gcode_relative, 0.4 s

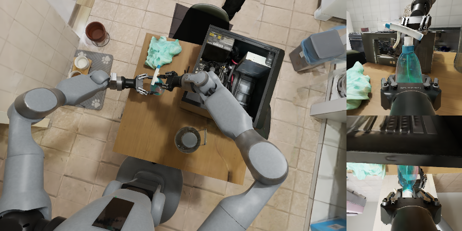R 587 45 156, 6 77 -63, -100 7 -1, 31. L 586 49 72, 24 -94 -25, -97 -25 0, 73. Camera 325 -105 1015, 13 3 -99, 25 -97 0

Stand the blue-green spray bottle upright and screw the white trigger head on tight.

T1 G91 G1 X-1.4 Y1.4 Z1.6 A0.0 B0.1 C-17.0 S10.3
T2 G91 G1 X0.2 Y0.2 Z0.5 A0.0 B0.0 C0.0 S45.9
